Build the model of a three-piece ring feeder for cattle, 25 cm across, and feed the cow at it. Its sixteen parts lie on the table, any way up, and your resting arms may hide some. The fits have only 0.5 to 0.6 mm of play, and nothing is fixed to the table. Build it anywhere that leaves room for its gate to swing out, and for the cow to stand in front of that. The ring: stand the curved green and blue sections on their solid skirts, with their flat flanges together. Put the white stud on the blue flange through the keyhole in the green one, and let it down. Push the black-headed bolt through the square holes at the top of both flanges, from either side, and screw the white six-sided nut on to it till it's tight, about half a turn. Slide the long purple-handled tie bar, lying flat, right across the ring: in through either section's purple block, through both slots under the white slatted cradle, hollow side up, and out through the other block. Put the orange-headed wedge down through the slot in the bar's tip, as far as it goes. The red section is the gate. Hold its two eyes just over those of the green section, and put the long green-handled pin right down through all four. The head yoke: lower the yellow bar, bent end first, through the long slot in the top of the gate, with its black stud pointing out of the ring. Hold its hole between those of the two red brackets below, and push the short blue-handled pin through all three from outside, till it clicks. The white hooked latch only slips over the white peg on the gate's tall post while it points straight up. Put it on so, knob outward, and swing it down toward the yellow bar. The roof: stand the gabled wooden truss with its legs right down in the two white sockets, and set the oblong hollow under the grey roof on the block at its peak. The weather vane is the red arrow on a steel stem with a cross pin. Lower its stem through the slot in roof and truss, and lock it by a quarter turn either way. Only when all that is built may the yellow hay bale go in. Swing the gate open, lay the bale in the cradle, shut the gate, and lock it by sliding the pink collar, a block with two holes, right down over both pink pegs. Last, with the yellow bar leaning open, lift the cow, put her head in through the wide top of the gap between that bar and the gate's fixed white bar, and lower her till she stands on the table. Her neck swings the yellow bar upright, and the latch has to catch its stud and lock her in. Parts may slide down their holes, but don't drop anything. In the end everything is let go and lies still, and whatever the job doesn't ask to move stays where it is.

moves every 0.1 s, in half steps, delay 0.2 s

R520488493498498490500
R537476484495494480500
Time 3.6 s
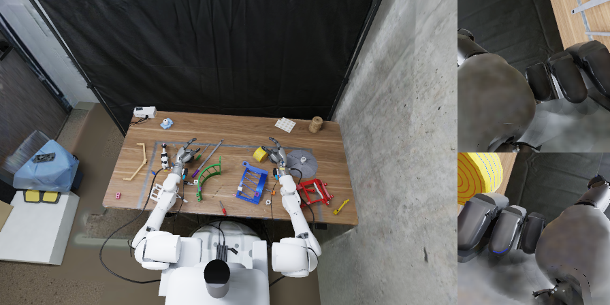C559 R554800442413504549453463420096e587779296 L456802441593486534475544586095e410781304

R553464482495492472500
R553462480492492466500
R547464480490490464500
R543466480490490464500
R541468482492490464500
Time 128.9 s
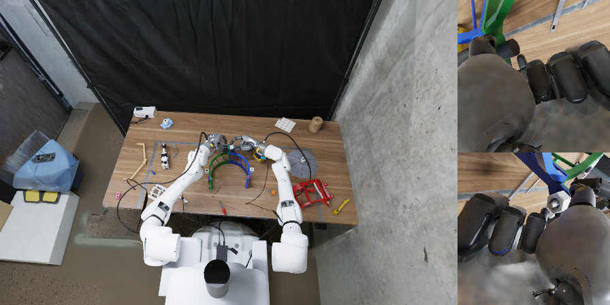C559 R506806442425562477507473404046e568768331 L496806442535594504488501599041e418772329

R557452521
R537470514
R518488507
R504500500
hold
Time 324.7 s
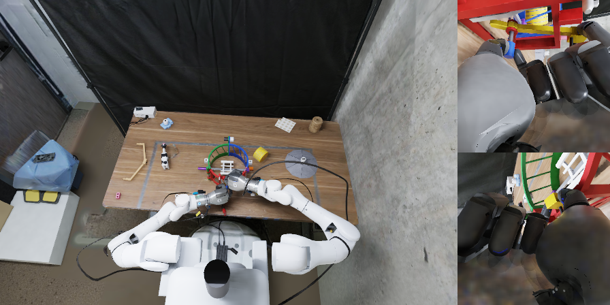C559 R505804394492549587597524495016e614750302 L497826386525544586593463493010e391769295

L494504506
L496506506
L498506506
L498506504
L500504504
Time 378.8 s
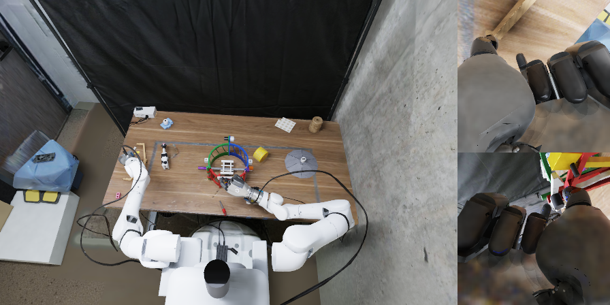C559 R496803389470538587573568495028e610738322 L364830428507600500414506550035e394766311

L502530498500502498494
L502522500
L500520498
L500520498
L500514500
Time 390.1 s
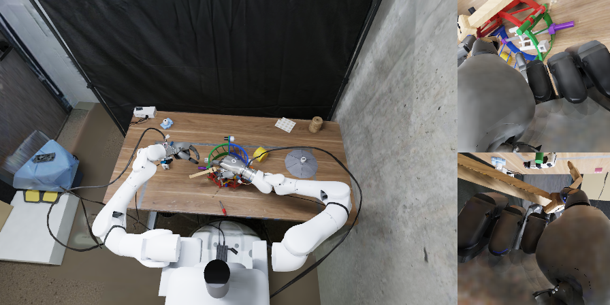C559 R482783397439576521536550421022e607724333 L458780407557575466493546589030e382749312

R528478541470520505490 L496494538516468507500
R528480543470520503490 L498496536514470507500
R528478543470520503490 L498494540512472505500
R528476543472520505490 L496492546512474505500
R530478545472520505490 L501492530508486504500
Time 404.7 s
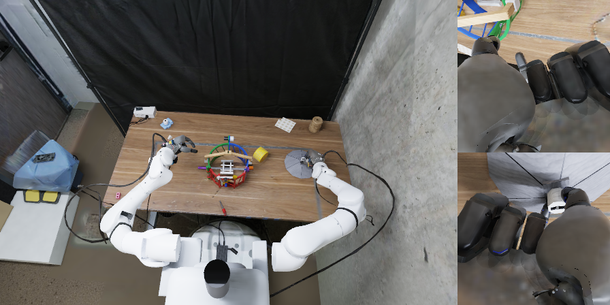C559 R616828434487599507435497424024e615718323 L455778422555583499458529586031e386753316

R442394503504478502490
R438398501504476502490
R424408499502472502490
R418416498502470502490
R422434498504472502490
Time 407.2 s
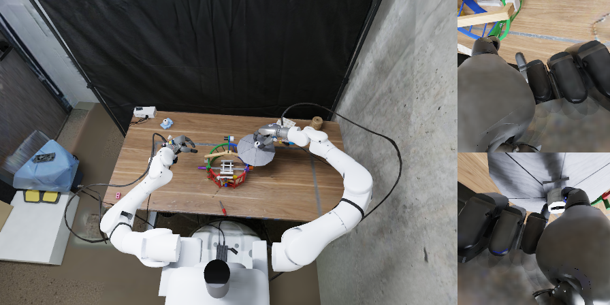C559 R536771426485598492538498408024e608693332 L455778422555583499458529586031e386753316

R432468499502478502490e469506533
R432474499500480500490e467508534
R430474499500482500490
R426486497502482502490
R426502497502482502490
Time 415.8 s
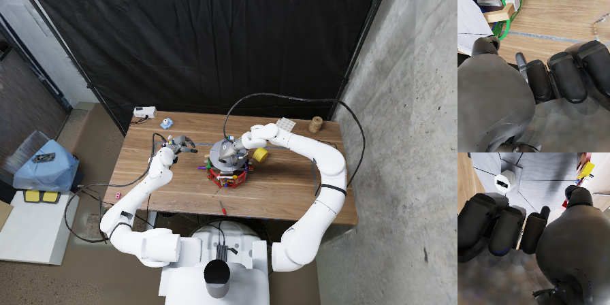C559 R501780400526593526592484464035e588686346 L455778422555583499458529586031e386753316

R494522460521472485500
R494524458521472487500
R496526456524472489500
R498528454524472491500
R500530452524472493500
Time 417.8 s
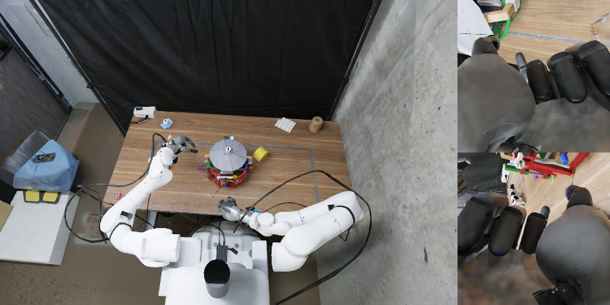C559 R498810357494538593599516500035e612728324 L455778422555583499458529586031e386753316

R503564436522480499500
R506550456512486495500
R504548464512484495500
R498546462522476495500
R503542468512486493500
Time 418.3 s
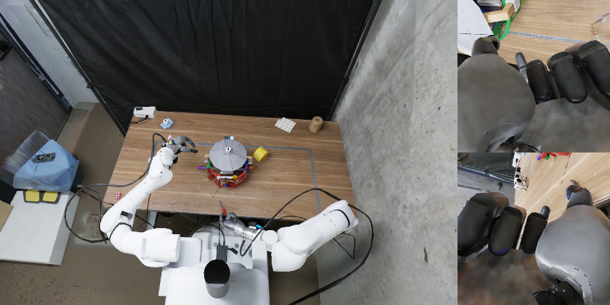C559 R499821346481522596597516516035e610739321 L455778422555583499458529586031e386753316

R503538488512488493500
R498538498520482493500
R502536500514486493500
R502528504512490493500
R498524508514490493500
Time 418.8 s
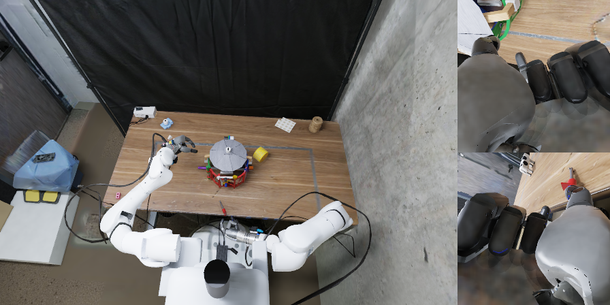C559 R499831343469510594595506531035e608743322 L455778422555583499458529586031e386753316

R500524510512492493500
R500520506506496496500
R500518502
R500518502
R500518502500498500500
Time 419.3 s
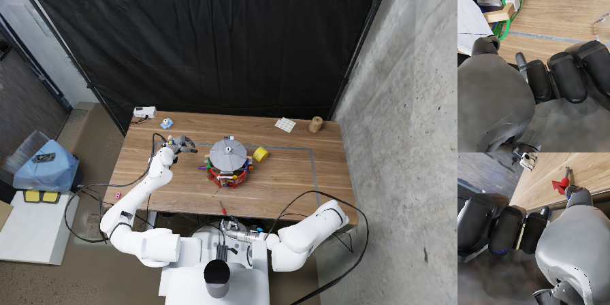C559 R499835345464504593593500536035e605746323 L455778422555583499458529586031e386753316

R498518502
R498518500
R500512498
R500506496
R498502496
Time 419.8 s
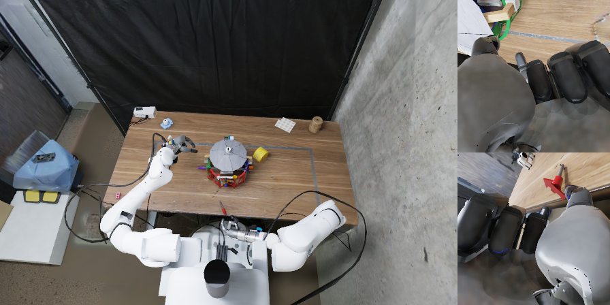C559 R499838346463503593593500537035e604748324 L455778422555583499458529586031e386753316

R498502496
R498502496
R498502496
R500502496
hold
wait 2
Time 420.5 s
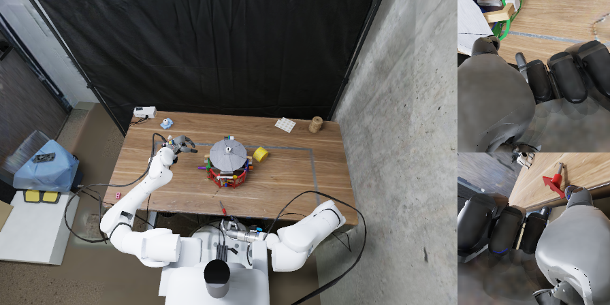C559 R499838346463503593593500537035e603749324 L455778422555583499458529586031e386753316

hold
R494502510510500504500
R487502523518500507500
R485506529518500507500
R487504527514500505500
R491504522510500504500
R493502518508500504500
R493500516508502504500e477510515
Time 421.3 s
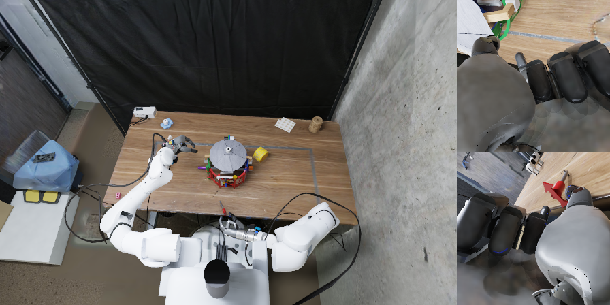C559 R496839351462489592593500538035e599754324 L455778422555583499458529586031e386753316

R495500516508502504500e475510517
R494500508506498502500
R499502512504500502500
R497500514504500502500
R497500512
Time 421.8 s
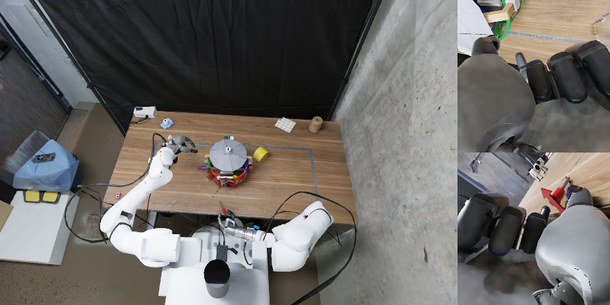C559 R495839354463483591593501537035e595757326 L455778422555583499458529586031e386753316

R498498506502500502466
R498498502502500502466e490500510
R500500502502500500489e490498510
R500500500500500498489
R502500504500502500489
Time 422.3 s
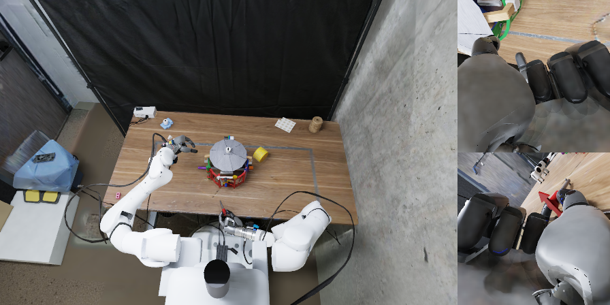C559 R494839355463481591593501538013e593757327 L455778422555583499458529586031e386753316

hold
hold
hold
hold
hold
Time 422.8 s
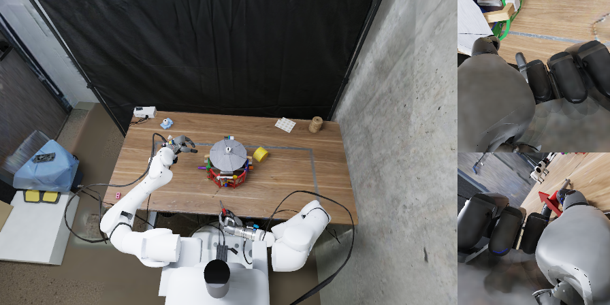C559 R494839356464481591593501537013e594755328 L455778422555583499458529586031e386753316

hold
R500470498
R500442496498500498490
R499410488490502498490
R501394480482504499490
R499382480474506499490
R499378488472508497490e554386500
R499378512470508497490
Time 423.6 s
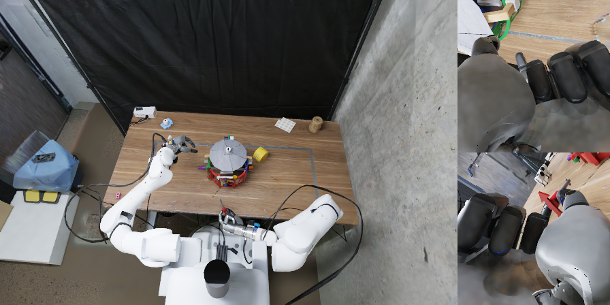C559 R495820352466494594594503534013e603739329 L455778422555583499458529586031e386753316

R499382532468508497490
R500388552468508497490
R501394560470508497490e536390460
R499400566472508497490e530406455
R497402570472508497490
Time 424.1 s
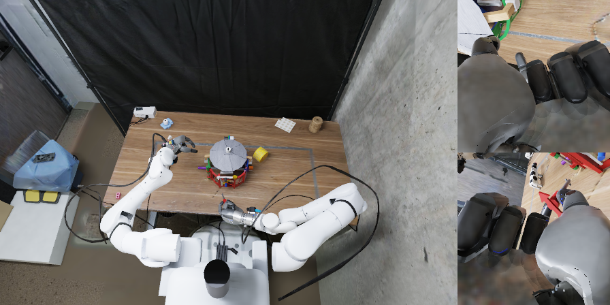C559 R496797359475527593597507524013e612711328 L455778422555583499458529586031e386753316

R495400572474508497490
R497402574476508497490
R497406574476506495490
R500408578474506495490
R500406578474506495490
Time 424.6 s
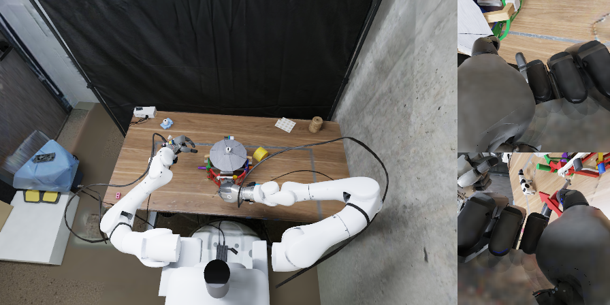C559 R497778373485557581599510512013e611688324 L455778422555583499458529586031e386753316

R502408580474508493490
R502408586474508493490e445438527
R502410590474508495490e436450535
R500428588476508497490
R502450582480508495490
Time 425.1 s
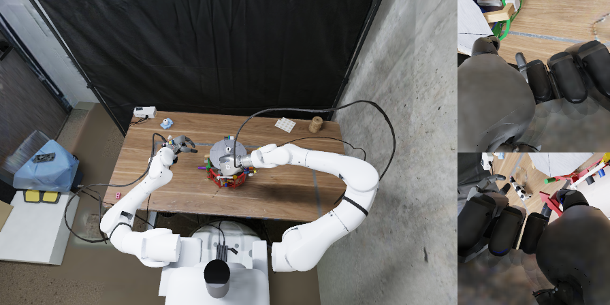C559 R498759389493579561600507502013e599671330 L455778422555583499458529586031e386753316

R501462576480508495490
R502480578482506497490
R502494582484506499490
R501506572486506499490
R499510560488504499490
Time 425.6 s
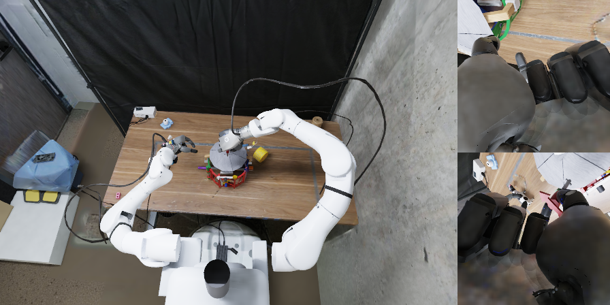C559 R499751408499589546600503496013e582669341 L455778422555583499458529586031e386753316

R498514548490504500490
R498514540494504500490
R499512532494502500490
R497506518
R497510512
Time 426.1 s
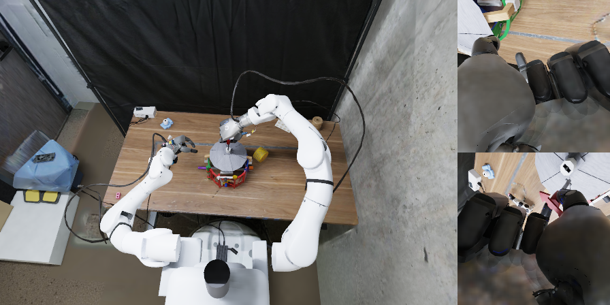C559 R500754419501592538600501493013e569676350 L455778422555583499458529586031e386753316

R496512506
R496514506
R496514506
R498514506
R498514506
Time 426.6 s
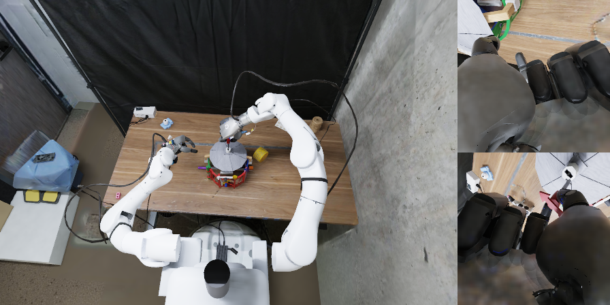C559 R499757421501593537600501493013e565680353 L455778422555583499458529586031e386753316

R496508504e484500503
R496502502e486496501
R502500502
hold
hold
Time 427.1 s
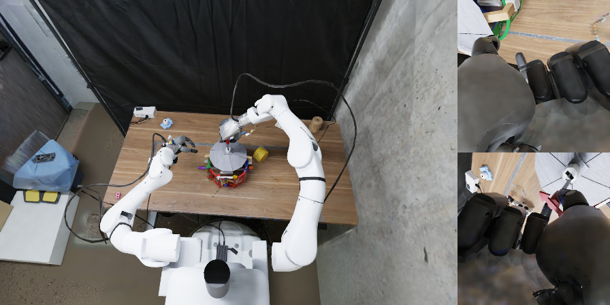C559 R499759421501593537600502493013e563681353 L455778422555583499458529586031e386753316

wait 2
R502502506498496500490
R504504510496492502490
R498504510
R496504504
R498502500
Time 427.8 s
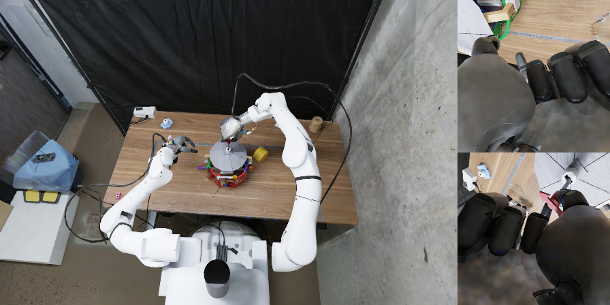C559 R500759423499593536600502496013e560683354 L455778422555583499458529586031e386753316

hold
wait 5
R500504502500504500490
R498508502500508500490
R500512500
R504514498
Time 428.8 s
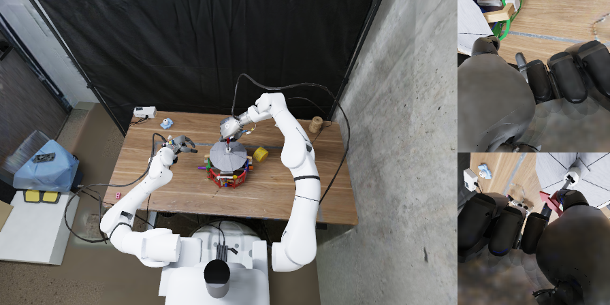C559 R499760423500593536600503493013e560685355 L455778422555583499458529586031e386753316

R502508498
R502508496
R502508496
R502508496
R502508496
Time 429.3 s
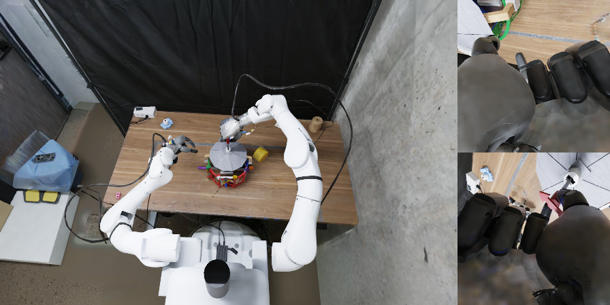C559 R499761424499593536600503493013e562684355 L455778422555583499458529586031e386753316

R502506496
hold
hold
hold
hold
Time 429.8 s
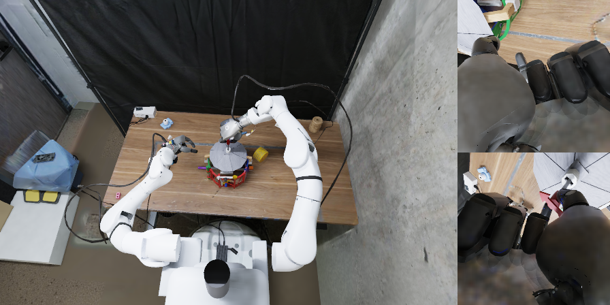C559 R499762423500593536600503493013e562684355 L455778422555583499458529586031e386753316

R500504502
R500508500
R500512498
R500514498500500498490
R500510498
R500504498
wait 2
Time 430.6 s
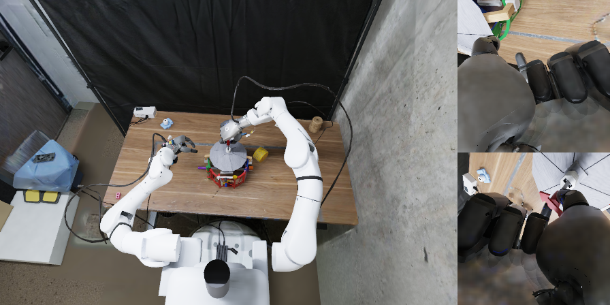C559 R499764423501593536600502493013e562685355 L455778422555583499458529586031e386753316

hold
R500508500
R500514500
R500520500
R500520498
R500520498
R500520498
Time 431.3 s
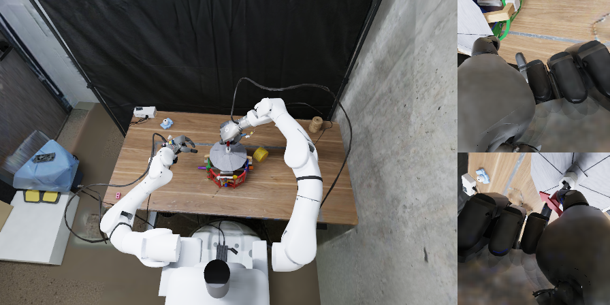C559 R499767423501593536600502493013e563686355 L455778422555583499458529586031e386753316

R500520498
R500520498
R502520500500502502490
R500520500
R500514498
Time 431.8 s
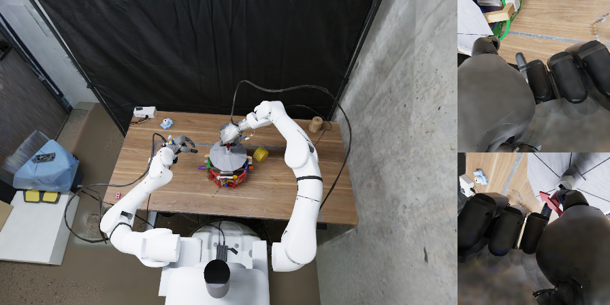C559 R499771423501593537600502492013e563687355 L455778422555583499458529586031e386753316

R500514496
R500514498e494500500
R500512498e492500500
R500512498
R500512500
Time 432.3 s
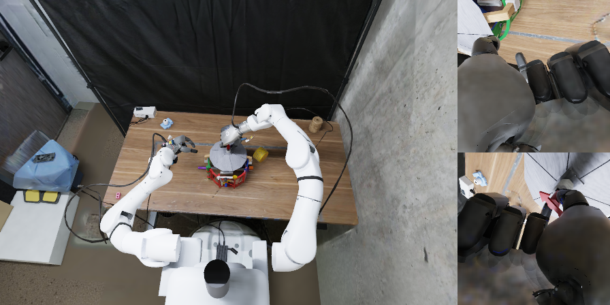C559 R500774423500593536600503492013e564688355 L455778422555583499458529586031e386753316

R500508500
R500506498
R500504498
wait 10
R500502498498512500490
R500500498498524500490
R500500496500530498490
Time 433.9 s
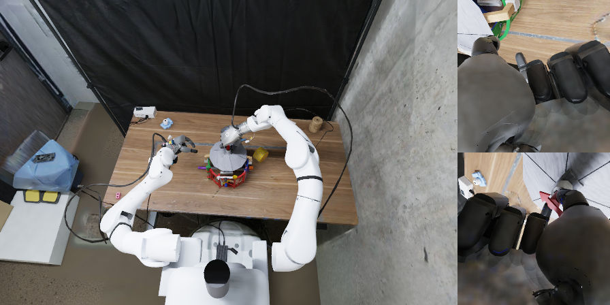C559 R500775423501593536599503488013e566687354 L455778422555583499458529586031e386753316

R500500494500532498490
R500500492500532500490
R500500492500532500490
R500500492498532498490
R500500492498532498490
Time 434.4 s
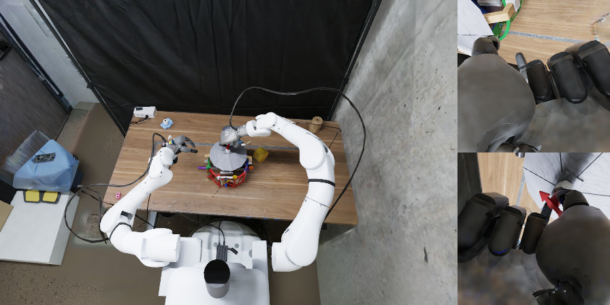C559 R499775424512593534591503459013e575680350 L455778422555583499458529586031e386753316

R500500492500532500490
R500500492500534500490e521484483
R500500492500534500490
R498500492500532498490
R500500492500532498490
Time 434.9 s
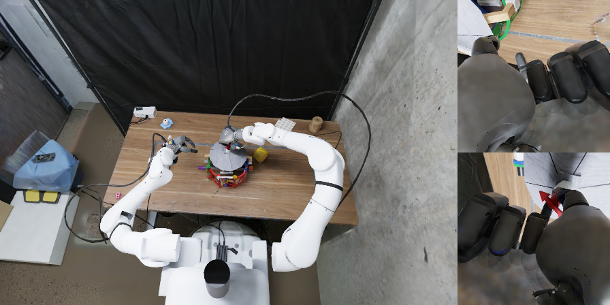C559 R500775424523593528574503433013e579675346 L455778422555583499458529586031e386753316

R500500494500532498490
R500500494498534498490
R498500494498534498490
R498500494500532498490
R498500496500532498490
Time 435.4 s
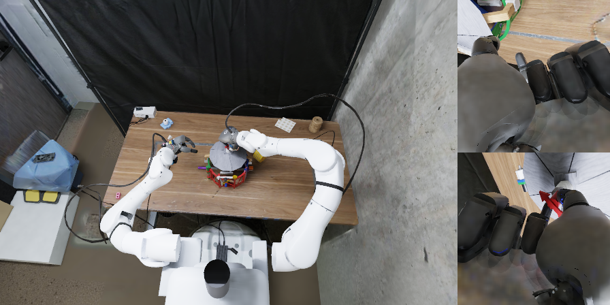C559 R500775424531593519550502413013e577672346 L455778422555583499458529586031e386753316

R498500498500534500490e477512515
R498500498500534500490e475516517
R496502496498534500490
R494500496498534500490
R494500498500534500490
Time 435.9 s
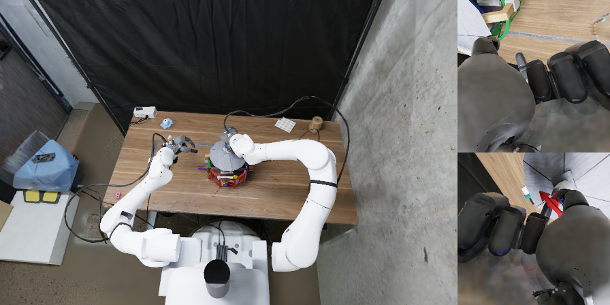C559 R500775424536593509521502402013e571674348 L455778422555583499458529586031e386753316

R494500498500534500490
R494500498500530500490
R494500500500526500490
R494500500500514500490
R494500500
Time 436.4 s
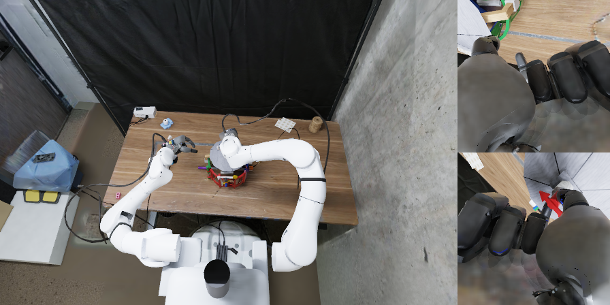C559 R500775423538593499493502400013e562677352 L455778422555583499458529586031e386753316

R496500500
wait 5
R498500498498500502522
R498500500500500500522
R500500500500500500516
R504498504
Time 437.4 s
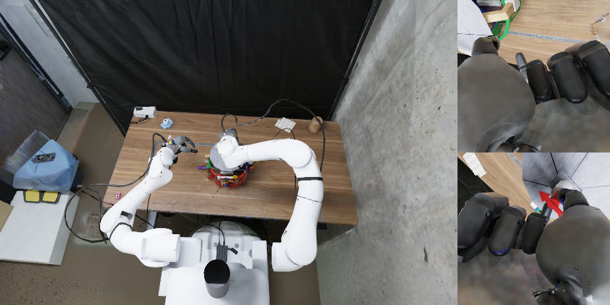C559 R499776423537593498492501400028e560679353 L455778422555583499458529586031e386753316

R504496504
R502498502
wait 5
R490470502 L509488484494496492500
R478442503 L518478465489492486500
R478452505 L519478475493494488500
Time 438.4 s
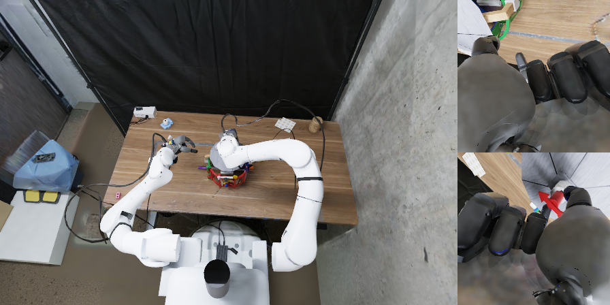C559 R500775423538593497491500400030e560677352 L455778420557582498457532585031e386754316

R490450504496506508500 L521492473491492486500
R500440502487514517500 L524506461485488481500
R499440512493514514500 L522506465489492484500
R515454515493516518500 L521510467487490481500
R530470507485520523500e540488488 L522514461483484477500
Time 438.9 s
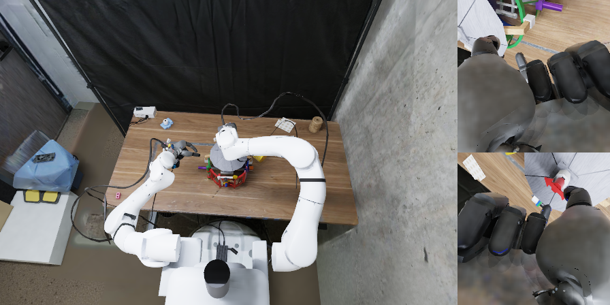C559 R497761424530595491485496401030e562672349 L460777412567574496455545578031e388757316

R545482514483524527500e550498490 L520520459479478475500
R547496518483524525500 L512516459477474475500e463458486
R549516514481524525500 L512514453473470469500e479484477
R542524510481524525500 L514518447470468465500e493510468
R536526508481524527500 L514522445468468463500e506532460
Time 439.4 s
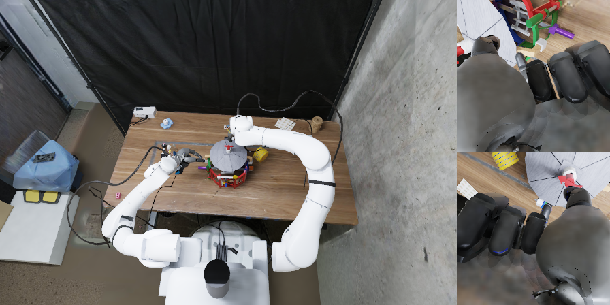C559 R507758426507596474470477408030e572672348 L466781405579561493459561568031e387757312

R533524511481524527500 L516524449470470463500e510540454
R535526510481524527500 L514526457472474467500
R532526509481524527500 L510528465477478473500
R532526509481524527500 L513526467479480475500e486500449
R530526509481524525500 L514528465479482473500e477488445
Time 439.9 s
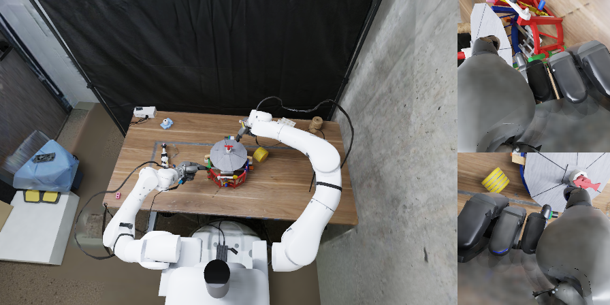C559 R516764428479589460459455421030e582681348 L471785394593536501467584543031e387762303

R530526509481524525500 L510534461479482477500
R530526509481524527500 L516534457477482475500
R532526509481524527500 L520532457477482475500e495504442
R532526509481524527500 L520534457479482475500e493498442
R530526509481524525500 L518542453479484475500
